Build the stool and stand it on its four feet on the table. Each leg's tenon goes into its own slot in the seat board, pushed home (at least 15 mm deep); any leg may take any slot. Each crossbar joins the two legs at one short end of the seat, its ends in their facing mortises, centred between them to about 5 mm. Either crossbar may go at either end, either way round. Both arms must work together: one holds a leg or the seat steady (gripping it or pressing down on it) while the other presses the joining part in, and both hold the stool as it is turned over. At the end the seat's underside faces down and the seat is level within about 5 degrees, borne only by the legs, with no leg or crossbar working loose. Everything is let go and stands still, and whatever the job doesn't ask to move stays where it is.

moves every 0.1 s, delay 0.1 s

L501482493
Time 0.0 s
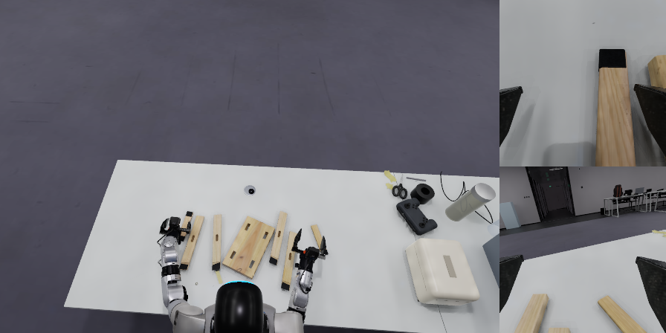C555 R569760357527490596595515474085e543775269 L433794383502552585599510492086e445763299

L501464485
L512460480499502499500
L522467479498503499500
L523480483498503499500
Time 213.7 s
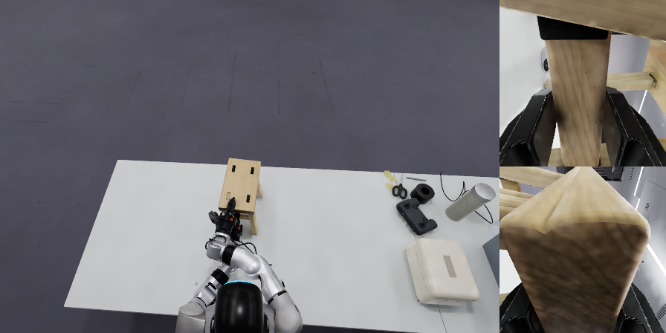C555 R494747383523502597499400502030e511731316 L496776385508515598502401515030e470769300

R502505500498501500518 L500503499499500500517
R501497501 L500496501
R501496501 L500495501
R500496501 L500496501
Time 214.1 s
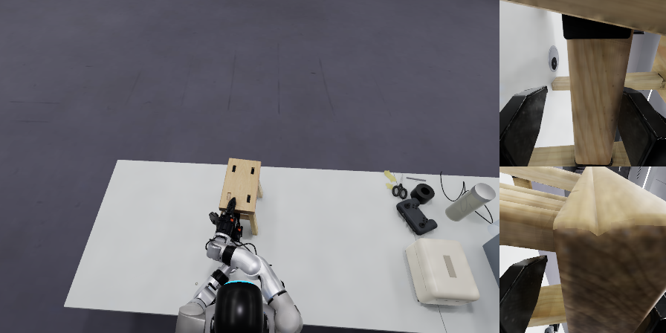C555 R494749383524505597500400505049e511731316 L496779384508518598503402518048e470769300

R500496501 L500496501
R500496501 L500496501
R500497500 L500497501
R500497500 L500497501
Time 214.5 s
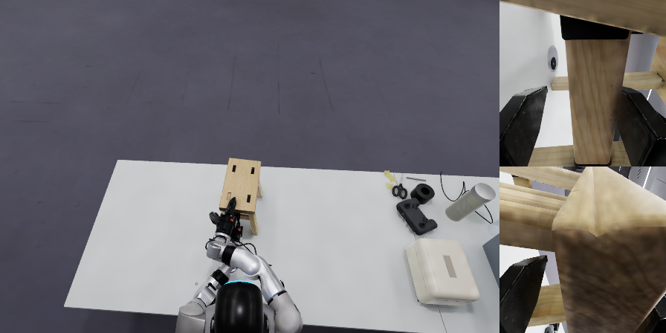C555 R494749383524505597500400506049e511731316 L496778384508518598503402518048e470769300

R500498500 L500497501
R500498490501492500500 L499496488
R501497481501484501500 L497494475
R501498472500476501500 L490491470501501504500
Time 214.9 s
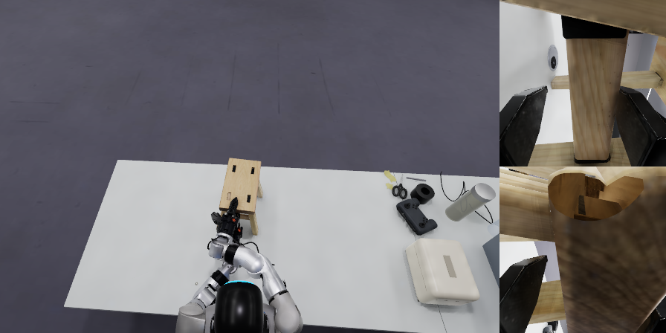C555 R497749383523504597498400505049e516732318 L496778382508518598502402518048e468770299

R501495469500473502500 L484489473502502508500
R508495471500474503500 L474488480502502513500
R513495472500475504500e559481499 L468487485503503516500e468501485
R505497478500481504500e539480497 L478490491502503512500e478500489
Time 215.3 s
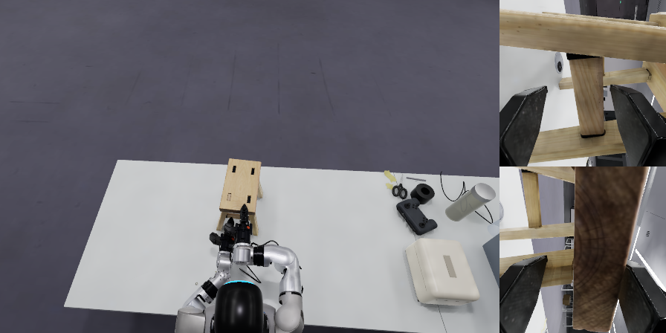C555 R507749374496505600497400505049e541732322 L487775373508518598517403516048e458772292

R510497479499484507500 L477490494502503514500
R514498479498485512500 L473486496502503516500
R515495484499489510500 L476489497501502513500
R510495483499489513500 L483486498501504512500
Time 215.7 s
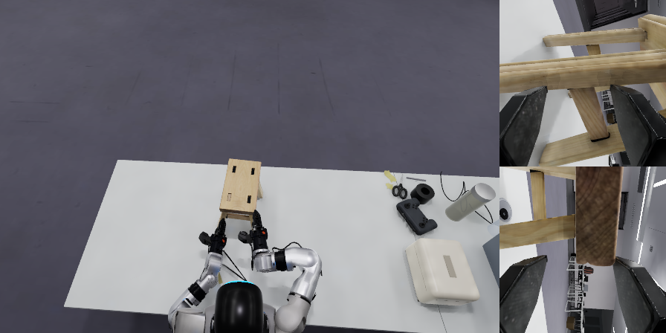C555 R516749369483507598503400508049e557726318 L479771371510517598535407512048e449770289

R515494482499490517500 L484483499501505514500
R515492485500492515500 L485484500501504512500
R512493483499491517500 L490479503501505511492
R515493482498490519500 L492475505501506513492
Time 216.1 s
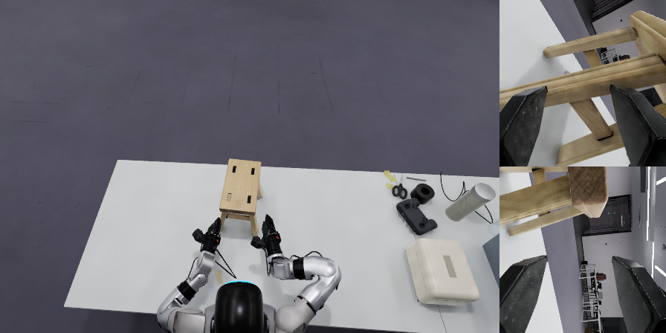C555 R523749365478508597516402511049e568723310 L476767371514518597548413509046e442766290

R518492486499493516500 L491478505502505512495
R495493489501491510500 L493477504501506512494
R488494495502494505500 L490472505501507514495
R492494498502497502500 L488465507502508518493
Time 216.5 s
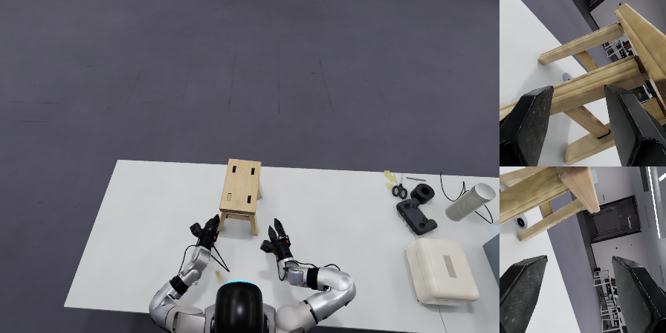C555 R529748361472507596529405515049e576721301 L474758372521519596564424501036e435759294

R493495498502498502500 L490465506502509518495e486475509
R494495498502498502500 L490466507501509518492e490476509
R494494498502498502500 L489466507501509518494
R496494499 L490468510501508519492
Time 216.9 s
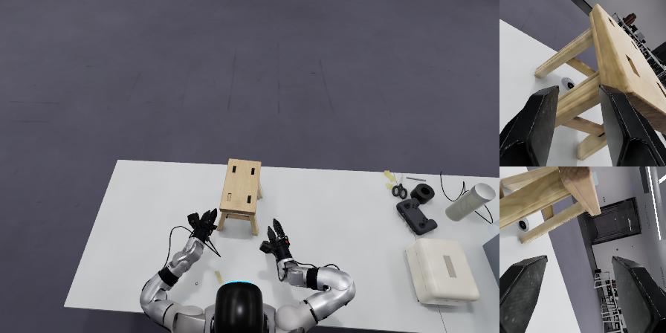C555 R528748361471507595529406516049e576721301 L473746374529522593580441489027e431749298

R497495500 L495471512501507518495
R499497500 L503477516500507518492e509480524
L508485519498506519494e516483528
L515490523497505519491
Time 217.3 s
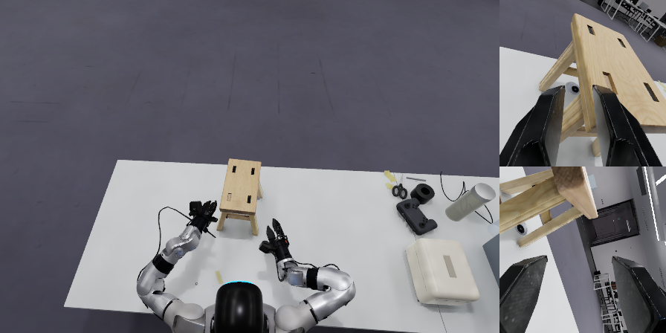C555 R528747361470505595530406515049e576721301 L476738377535527589588459478019e431740304

L516494526497503520494
L510499520497501513500
L511503520497501512495e525491520
L515500521498501511495e529490519
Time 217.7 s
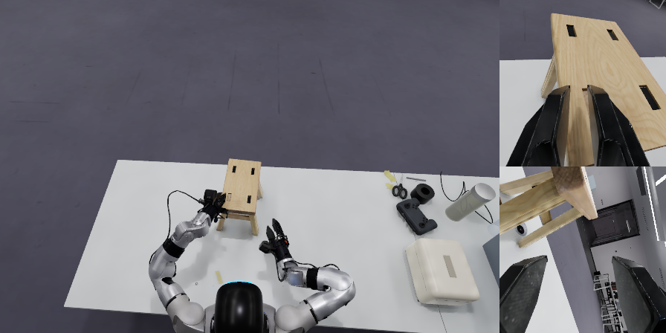C555 R528747361470505595530406514049e576721301 L484736384535537586593478471011e440733314

L519497522498502511500
L504496517499498507500
L504499514499499506495
L506498513499499505495
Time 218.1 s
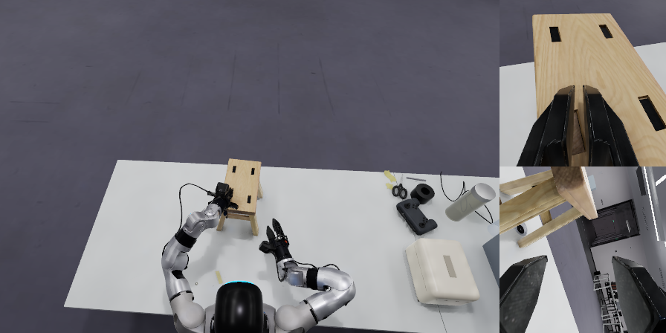C555 R528747361470505595530406514049e576721301 L491736389534543583594489467003e449729320

L509494513500500505500
L503496512499498504500
L502496510500499503500
L502496509
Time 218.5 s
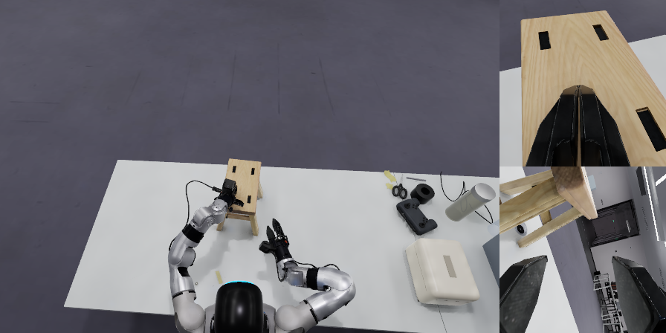C555 R528747361470505595530406514049e576721301 L495737393532547582594496466000e455726322

L502495508500499501500
L503493508500499501500
L502493508500499501500
L500495506
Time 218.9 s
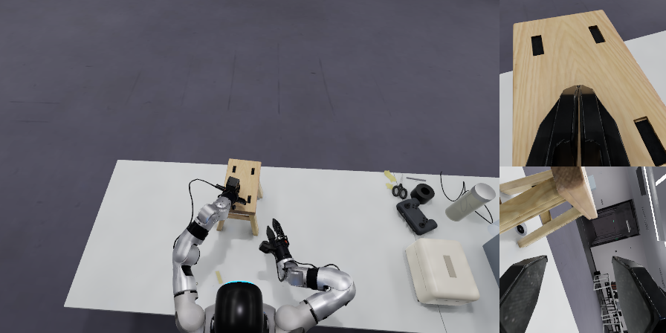C555 R528747361470505595530406514049e576721301 L498737395531549582593499464000e458723323

L497495505
L497494503
L497492503
L498491502
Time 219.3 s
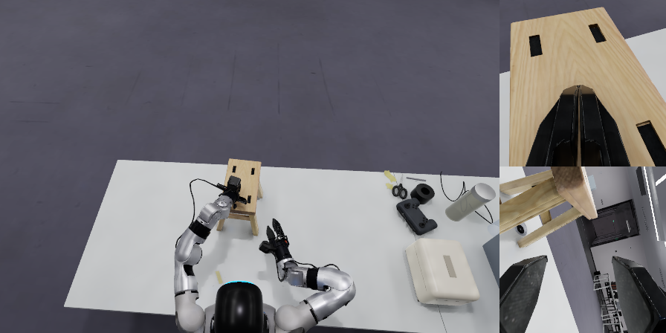C555 R528747361470505595530406514049e576721301 L498738395531550581593500464000e460723323

L498492502
L498493502
L499495502
L499497501
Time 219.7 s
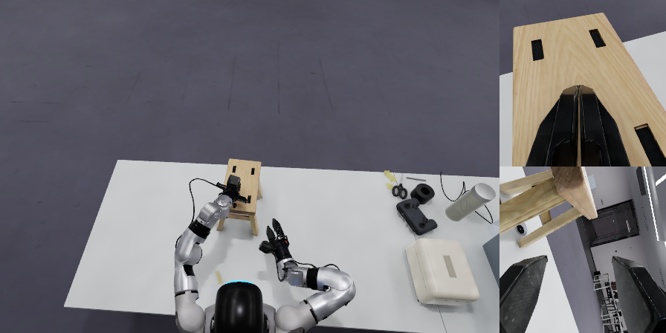C555 R528747361470505595530406514049e576721301 L498736396531549582594500465000e460722323

hold
hold
hold
L506507503
L511512506
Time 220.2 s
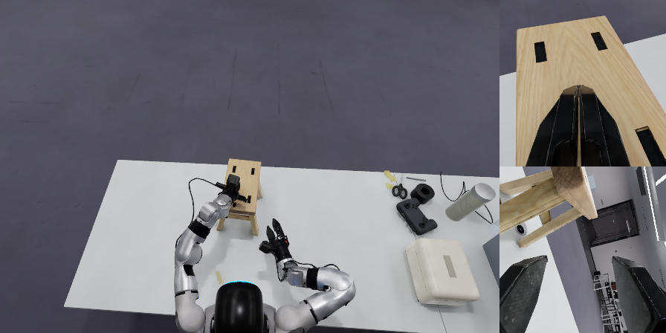C555 R528747361470505595530406514049e576721301 L498736396531548582594499465000e461722323

L510514508
L503515507
L499514505
L500514502
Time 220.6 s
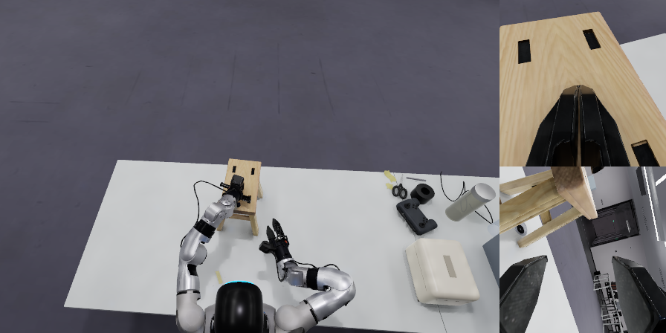C555 R528747361470505595530406514049e576721301 L501739398531548582594499465000e464723324

L500512501
L501510500
L501510500
L499512500
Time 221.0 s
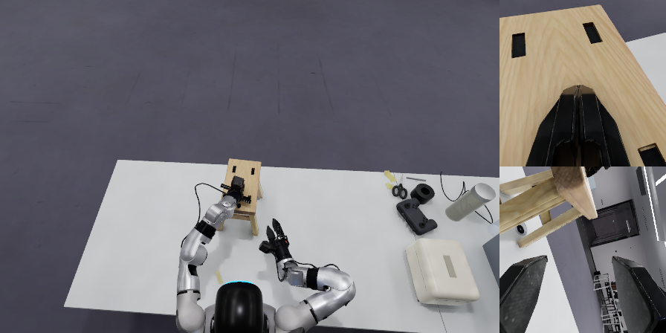C555 R528747361470505595530406514049e576721301 L502742399531547582594498465000e464725324

L499514499
L498515499
L498515498498500503500
L497515498497500503500
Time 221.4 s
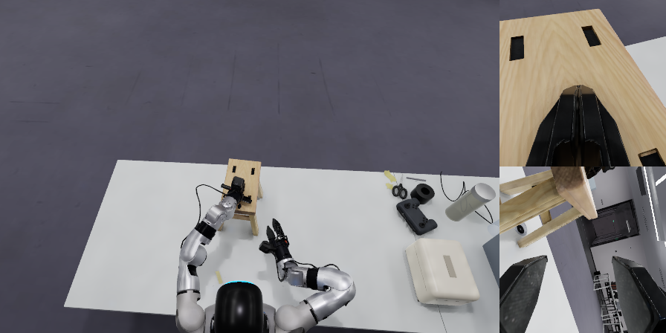C555 R528747361470505595530406514049e576721301 L502742399532545584594498465000e463726324

L497515498497500503500
L497515498496500503500
L497515498496500503500
L497515498496500503500
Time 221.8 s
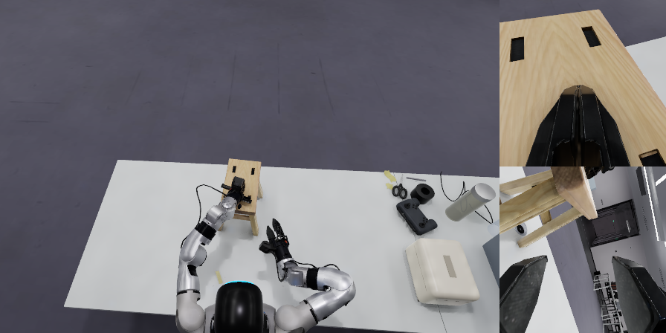C555 R528747361470505595530406514049e576721301 L502742399532544584594499465000e463726324

L497514497496500502500
L498513497496500502500
L497513498496500502500
L497513498496500502500
L498512498496500502500
L498512498497500502500
L498512497497500502500
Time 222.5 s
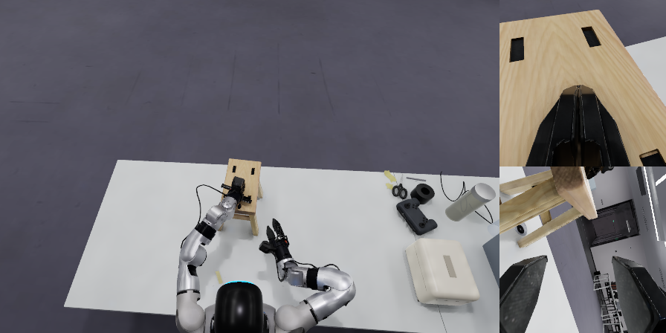C555 R528747361470505595530406514049e576721301 L502742399532544584594499465000e463726324

L498512497497500502500
L498512497496500502500
L498512498496500502500
L498512498496500502500
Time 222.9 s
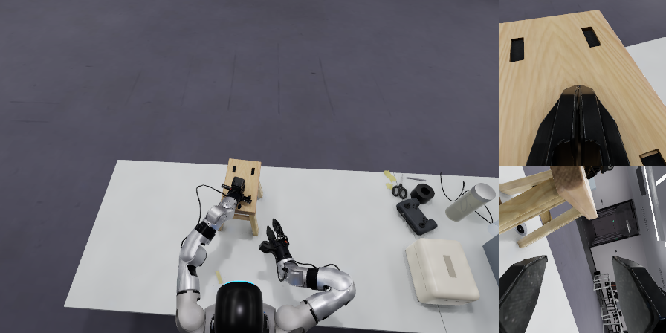C555 R528747361470505595530406514049e576721301 L502742399532544584594499465000e463726324

L498512498496500502500
L498512497496499502500
L498512497497499502500
L498499497497500502500
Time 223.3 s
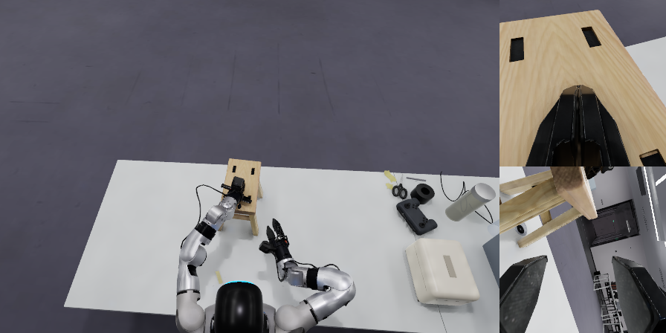C555 R528747361470505595530406514049e576721301 L502742399532544584594499465000e463726324

L497486497497500502500
L490482491498500501514
L484477488501499498508
L479477480506501496513
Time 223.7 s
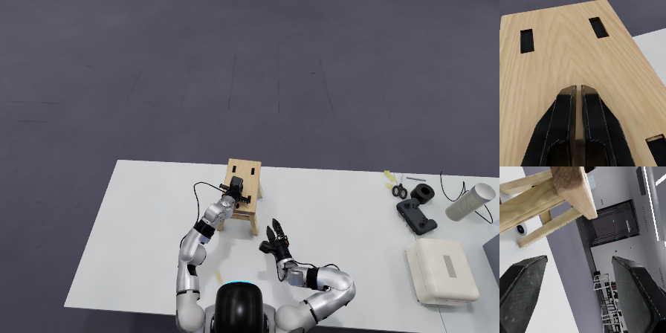C555 R528747361470505595530406514049e576721301 L497741397528550582594502467009e460725323

L479481475508502495507
L480485475508502495505
L483482475509503495512
L483481474510503495512
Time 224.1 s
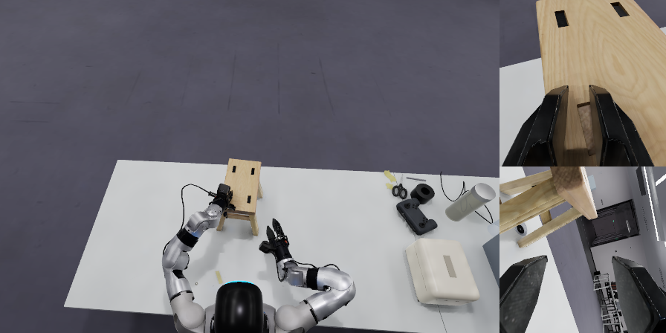C555 R528747361470505595530406514049e576721301 L487741388529546584594501466020e446731318

L478482475510501495507
L480480475510502494513
L478481476510501494512
L479481477510501494507e477511474
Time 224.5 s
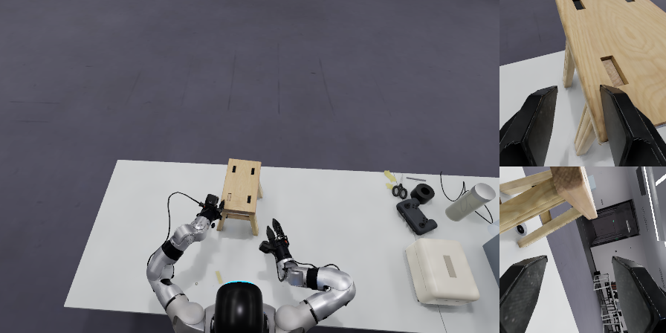C555 R528747361470505595530406514049e576721301 L476742379529542586594502467038e436735311

L490480485509501494500e487509484
L491481488508501495512
L487481490508500496512
L486484490507500497507
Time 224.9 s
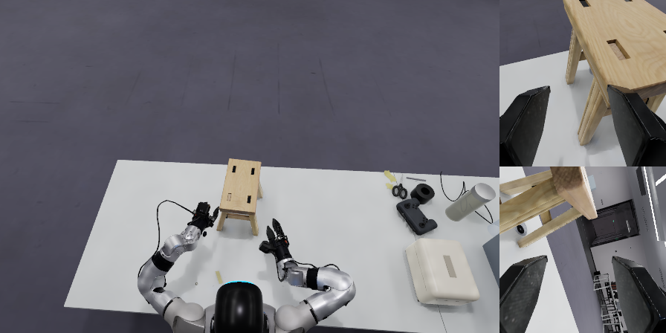C555 R528747361470505595530406514049e576721301 L472741373531537587594501466049e430738304

L491483492507501496500
L493484494507500496500
L493485495506500496500
L494484496506500497500
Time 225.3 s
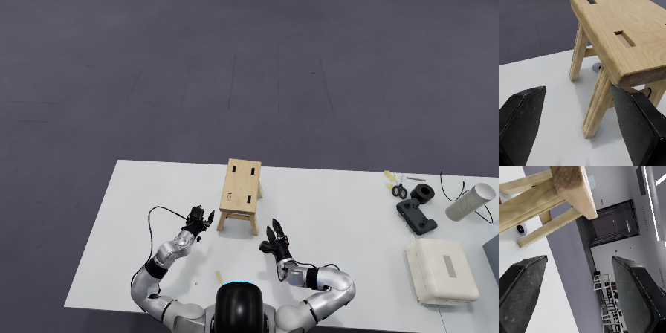C555 R528747361470505595530406514049e576721301 L469741370533535588594500465050e427738299

L493485496506499497500e497503493
L494486496506499497500e498505493
L494486497506499498500
L496486499505500499500
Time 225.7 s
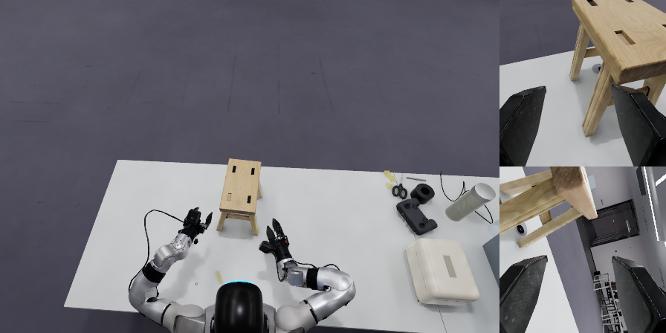C555 R528747361470505595530406514049e576721301 L467741368533533588594499465050e426740296

L497487501505499499500
L498488502504499499500
L498488502504499499500
L498489502504499498500
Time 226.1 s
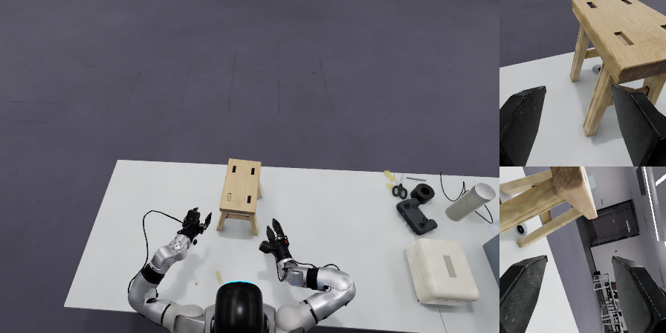C555 R528747361470505595530406514049e576721301 L467740368534532588593500464050e426740296

L498489502504499498500
L498490502504499498500
L499494501
L499497500
hold
